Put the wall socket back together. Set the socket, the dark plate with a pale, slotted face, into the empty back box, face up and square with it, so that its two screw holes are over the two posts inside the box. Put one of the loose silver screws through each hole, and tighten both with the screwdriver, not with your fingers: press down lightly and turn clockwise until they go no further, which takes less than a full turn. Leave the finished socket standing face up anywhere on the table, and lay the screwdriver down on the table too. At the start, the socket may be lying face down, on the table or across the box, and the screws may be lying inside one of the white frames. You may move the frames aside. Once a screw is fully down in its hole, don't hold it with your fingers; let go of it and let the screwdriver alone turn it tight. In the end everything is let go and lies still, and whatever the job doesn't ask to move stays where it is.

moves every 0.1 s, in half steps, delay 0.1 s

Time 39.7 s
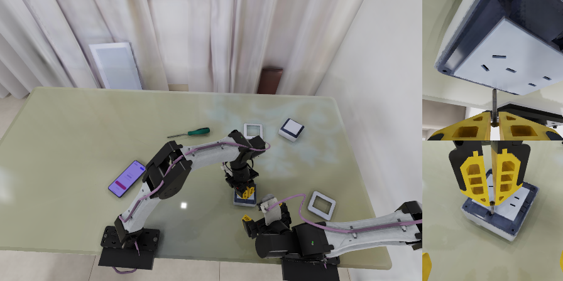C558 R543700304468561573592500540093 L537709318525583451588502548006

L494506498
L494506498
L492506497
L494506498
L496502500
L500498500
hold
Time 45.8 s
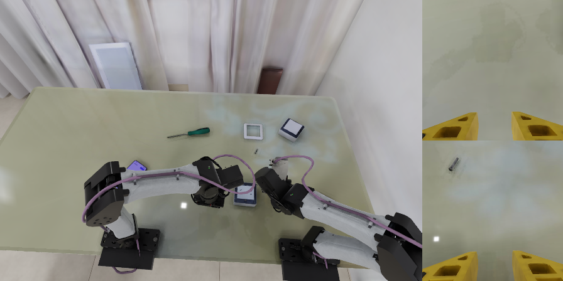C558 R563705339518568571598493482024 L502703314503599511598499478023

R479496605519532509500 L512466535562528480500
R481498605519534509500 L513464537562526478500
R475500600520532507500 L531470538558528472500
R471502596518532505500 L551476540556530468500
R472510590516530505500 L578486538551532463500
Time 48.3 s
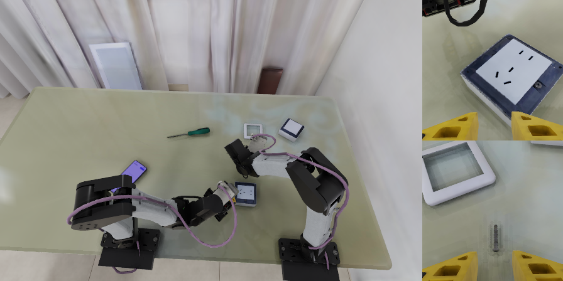C558 R552716371539561569588499452024 L522709321567552553561502420023

L514466507507496486500
L512472505505498488500
L508480503503498492500
L504486502
L504490500
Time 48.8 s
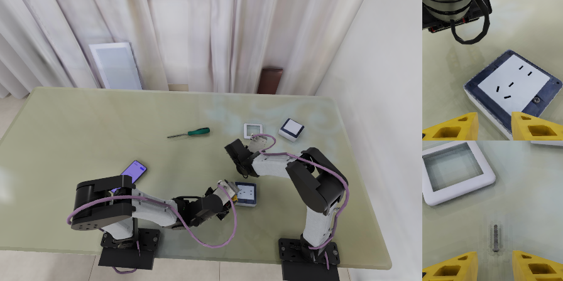C558 R552716371539561569588499452024 L524705322569547556562502422023

L502492500
L502492500
L502492500
L502496500
hold
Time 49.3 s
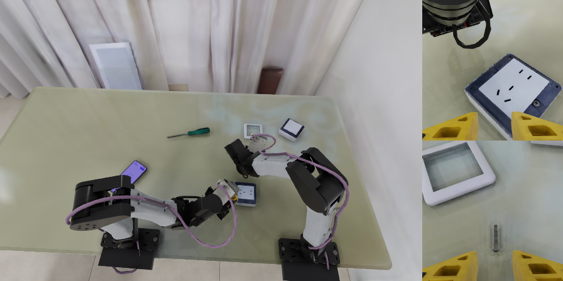C558 R552716371539561569588499452024 L524704322569545556562501422023

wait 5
L500504498
L500504498
R503510508
R509518517
R511524521
R509530517
R501526512
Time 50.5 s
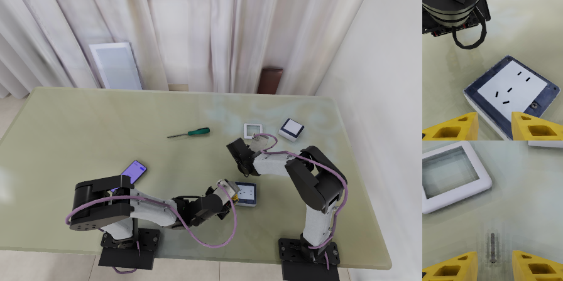C558 R554717373540561569587500450024 L524704322570545556562501422023

R497522508
R496522506
R496524502
R496526500
R496524500
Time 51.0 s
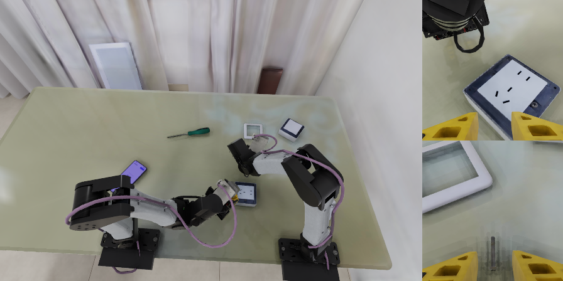C558 R555720374539561569587500450024 L524704322570545556562501421023

R496520500
R496516500
R496512500
R496512500
R496512500
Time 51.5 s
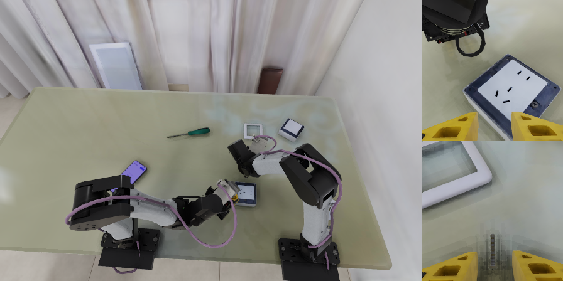C558 R555722374539561569587500451024 L524704322570545556562501421023

R496510500
R498506500
hold
R498500502500500500475
R500500500500500500475
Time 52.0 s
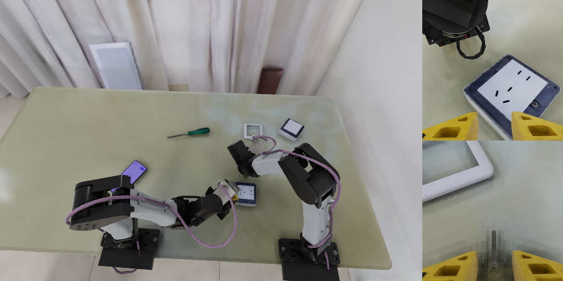C558 R554723374539562569588499452016 L524704322570546556562501421023

R500500500500500500492
R500500500500500500495
R500500500500500500495
R500500500500500500495
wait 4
R500490500
R500480500
R492462495487498509495
R487444489475496520495
R483430479464498530495
